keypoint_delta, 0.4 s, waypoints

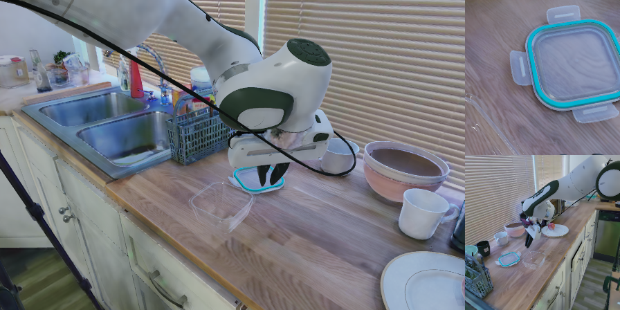R 86 378 583, -8 91 40, 98 -1 22, 18. Camera 465, 0 47 88, 100 -1 0

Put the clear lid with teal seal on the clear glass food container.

R550535511481490507469491516
